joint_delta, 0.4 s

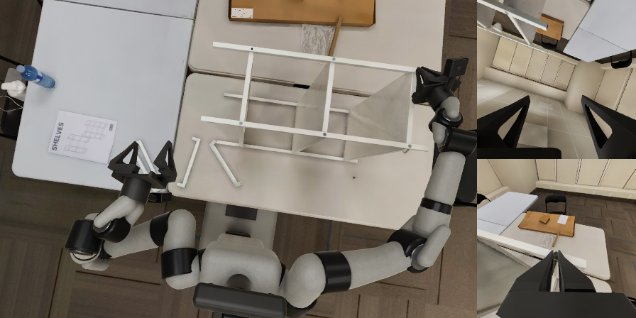R joints -50 63 -22 -78 60 34 -29, 624 -427 528, 85 27 -46, 30 -95 0, 8. L joints 23 68 118 -141 23 -47 -87, 278 250 673, 93 -2 -37, -12 94 -33, 89. Camera 227 38 1309, 8 2 -100, 15 -99 0

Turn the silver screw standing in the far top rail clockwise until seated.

R529505514410634537782494 L500500500500500500500499
